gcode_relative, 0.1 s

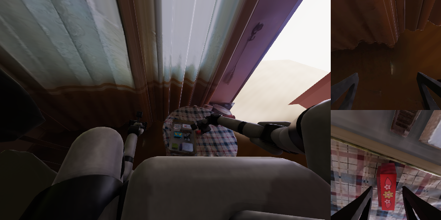R 490 -247 30, -1 -1 -100, 98 21 -1, 45. L 529 283 78, 71 14 -69, -3 -97 -22, 89. Base. Camera 65 61 722, 70 0 -72, 0 -100 0

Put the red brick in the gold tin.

T1 G91 G1 X-0.6 Y1.6 Z-1.0 A0.3 B0.0 C0.4 S39.5
T2 G91 G1 X0.0 Y0.0 Z0.0 A0.0 B0.0 C0.0 S89.8
